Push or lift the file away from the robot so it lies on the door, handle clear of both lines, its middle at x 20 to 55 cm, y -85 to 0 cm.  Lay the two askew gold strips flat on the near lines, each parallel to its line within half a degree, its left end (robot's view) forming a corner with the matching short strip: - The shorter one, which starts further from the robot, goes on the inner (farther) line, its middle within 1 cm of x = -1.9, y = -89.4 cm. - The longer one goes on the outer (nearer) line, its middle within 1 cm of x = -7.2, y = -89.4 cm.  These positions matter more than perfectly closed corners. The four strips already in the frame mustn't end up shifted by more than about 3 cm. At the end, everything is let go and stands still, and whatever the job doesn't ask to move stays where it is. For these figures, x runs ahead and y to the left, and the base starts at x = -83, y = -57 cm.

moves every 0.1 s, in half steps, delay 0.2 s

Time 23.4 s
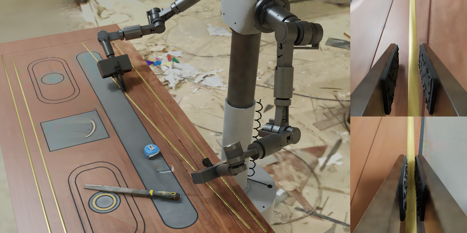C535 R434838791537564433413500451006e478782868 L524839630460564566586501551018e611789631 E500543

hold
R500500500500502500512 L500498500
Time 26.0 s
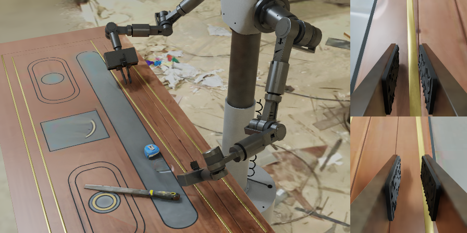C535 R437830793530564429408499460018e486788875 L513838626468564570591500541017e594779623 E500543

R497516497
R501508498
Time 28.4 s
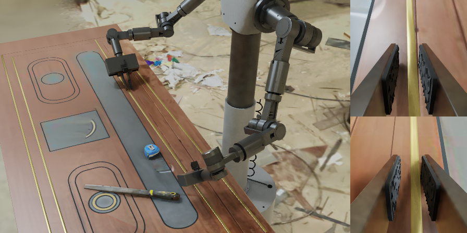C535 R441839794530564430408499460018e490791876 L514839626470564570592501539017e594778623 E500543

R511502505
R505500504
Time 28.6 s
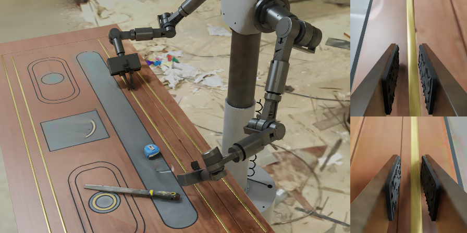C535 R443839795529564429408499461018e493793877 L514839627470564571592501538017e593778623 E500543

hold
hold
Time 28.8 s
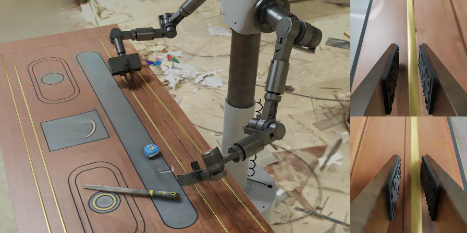C535 R444839795529564429408499461018e493793878 L514839627470564571592501538017e593778623 E500543

hold
R500490500 L503490499
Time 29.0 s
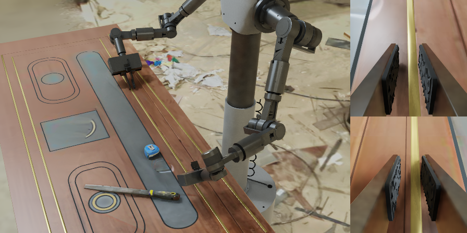C535 R444839795529564429408499461018e493793878 L514839627470564571592501538017e593778623 E500543

R500480500 L501478498
R510458502 L517458507
R521438502 L537442515
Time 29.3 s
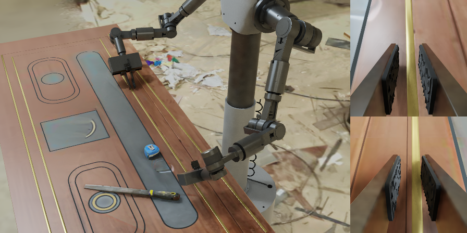C535 R445837796530565430408500461018e494793878 L514837627471565571593500538017e594778623 E500543

R554460510 L570468529500496500500
R586490516500496500500 L596494540500494500500
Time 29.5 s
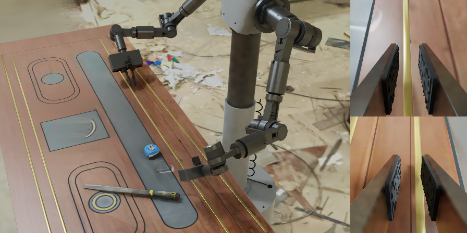C535 R446830796529565430408500461018e495794879 L518830628471564571593501538017e599781624 E500543

R595506517 L605504543500494500500
R588510517500496500500 L602506542500494500500
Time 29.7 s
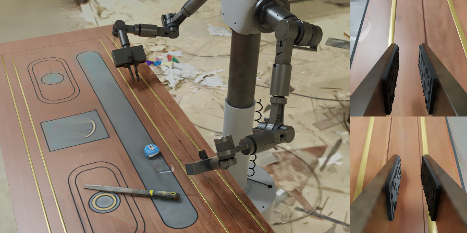C535 R455829798530565430408499460018e501797882 L527829633469564570592501540017e609786627 E500543

R552524511 L565524527
R518536503 L528542511
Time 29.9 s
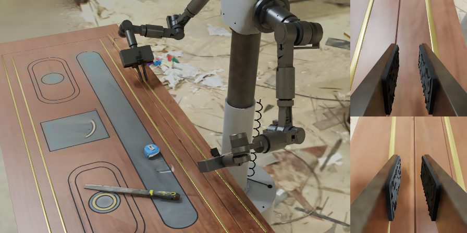C535 R463829799531565430409499459018e506799884 L536829636467565569591501542017e617789631 E500543

R504526500 L507530503
R502514501 L502516501
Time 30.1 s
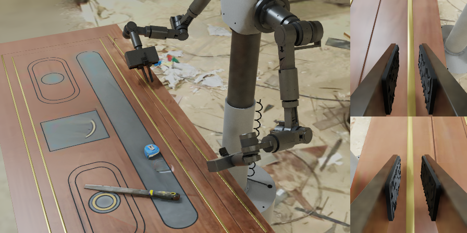C535 R467833800531565430409499458018e510801886 L542833638467564569591501542017e624792634 E500543

R500506500 L500506500
hold
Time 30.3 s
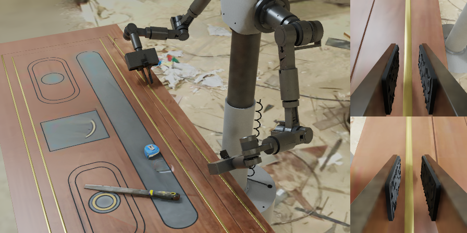C535 R467834800531565430409499459018e511801886 L542835638467564569590501543017e625792635 E500543

hold
hold
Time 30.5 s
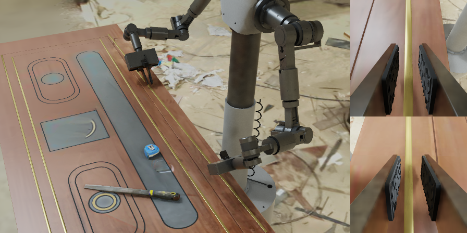C535 R467835800531565430409500459018e511801886 L542835638467564569590501543017e624792635 E500543

R501506503 L497506501
R502512505 L497510503
R503516503 L497514503
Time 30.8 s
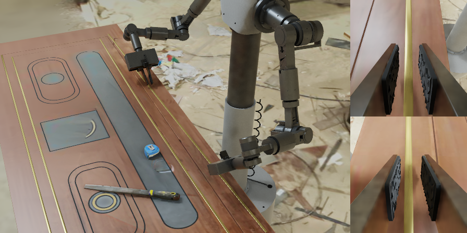C535 R467835800531565430409499459018e511801886 L542835638467564569590501543017e624793635 E500543

R502518501 L497518501
R500514500 L500512500
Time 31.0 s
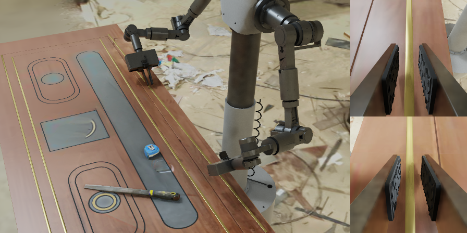C535 R467836800531565430409499459018e512801886 L542836638467564569590501543017e624793635 E500543

R500508500 L500506500
hold
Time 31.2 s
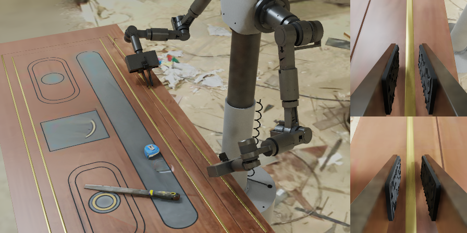C535 R467838801531565430409499459018e512801886 L542838638467564569590501543017e624793636 E500543

hold
hold
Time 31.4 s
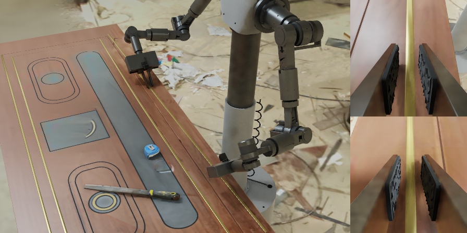C535 R467839801531565430409499459018e512802886 L542839638467564569590501543017e624793636 E500543

hold
R500500500500500500490 L500498500
R502500501500500500490 L500496500
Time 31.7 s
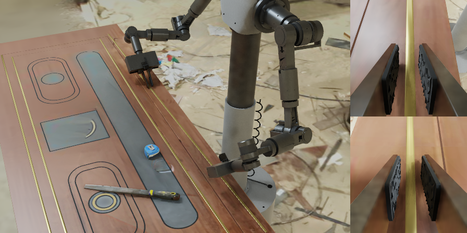C535 R467839801531565430409499459018e512802886 L542839638467564569590501543017e624793636 E500543

R498498499 L496496498
R496498498 L493498495
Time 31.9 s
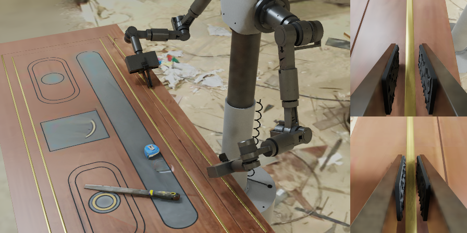C535 R467839801531565430409499459008e512802886 L542839638467564569590501543017e624793636 E500543

R492498494 L486500492
R488500493 L476500490
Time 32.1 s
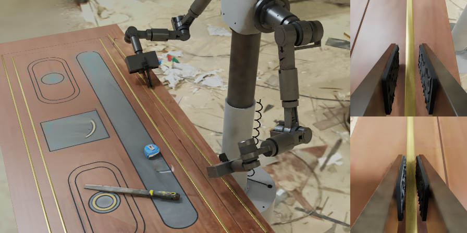C535 R467839801531565430409499459008e512802886 L541838638467564569590501543017e623793636 E500543

R486500492500502500500 L472500489500502500500
R484500491 L472498489
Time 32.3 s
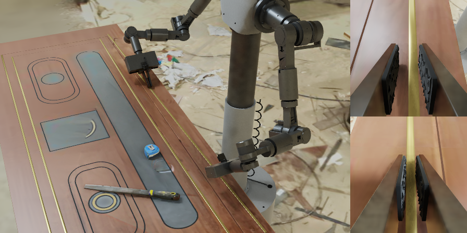C535 R466839800531564430409500459008e511801886 L540838638467564569590501543017e622792635 E500543

R484500491500502500500 L470498488
R484500491 L470500488500502500500
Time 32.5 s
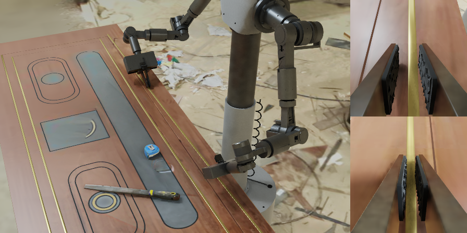C535 R464838799531564430409500459007e510801884 L536838636468564570591500542017e618791633 E500543

R485500489500502500500 L472500489
R485500489 L471498486
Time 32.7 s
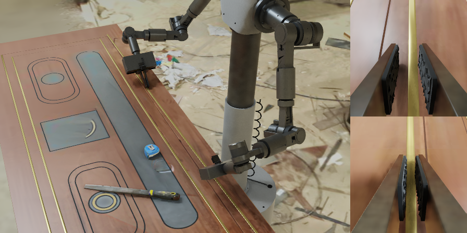C535 R463838798530564430408500460007e509801883 L533839635468564570591500541017e615790632 E500543

R486500492500502500500 L473498487498502499500
R486500492 L474498489
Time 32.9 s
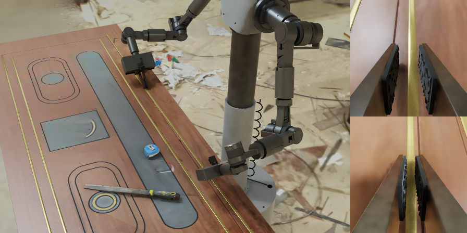C535 R461838797530564430408500461007e508800882 L530839634468564570591500541017e611789630 E500543

R492500494 L482498492
R494500498 L487500495
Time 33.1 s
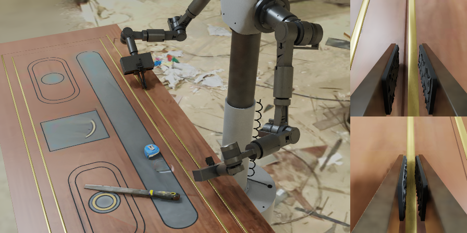C535 R460838796530564429408500461007e507800882 L527838633469565570592500540017e609787629 E500543

L494500498
hold
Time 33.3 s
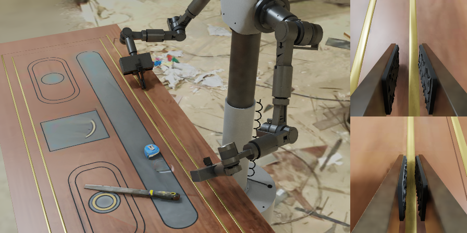C535 R459838796529564429408500461007e506800881 L526838632469565570592500540017e607787628 E500543

hold
hold
